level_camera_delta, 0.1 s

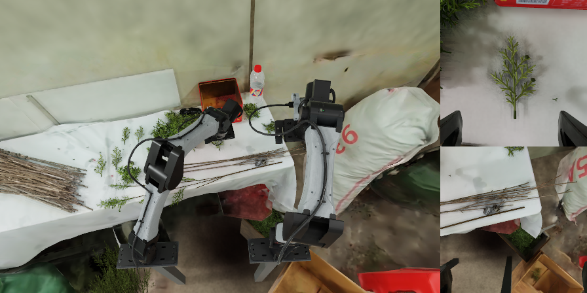R 213 629 472, -3 89 46, 100 2 3, 97. L -36 840 635, -11 89 45, 97 1 22, 75. Camera 938, -2 82 57, 100 3 0

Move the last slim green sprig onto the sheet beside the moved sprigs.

R500500500500500500501 L510512500502497500501
